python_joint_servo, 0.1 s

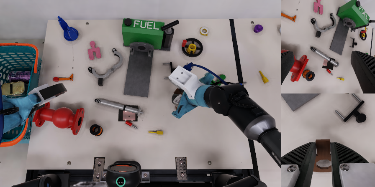R joints 19 84 -46 14 35 -39, 294 -143 73, 32 26 -91, 75 -66 7, 21. L joints 16 52 -47 -37 64 3, 240 223 222, 58 -39 -71, 21 -78 59, 94. Camera 106 -15 709, 28 1 -96, 0 -100 -1
right.servo_j([0.333, 1.464, -0.807, 0.238, 0.605, -0.673])
right.gripper.move(0.021)
left.servo_j([0.281, 0.905, -0.828, -0.645, 1.114, 0.047])
left.gripper.move(0.094)

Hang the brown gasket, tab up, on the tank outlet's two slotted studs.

right.servo_j([0.389, 1.416, -0.804, 0.341, 0.484, -0.683])
right.gripper.move(0.000)
left.servo_j([0.330, 0.942, -0.767, -0.776, 1.085, 0.056])
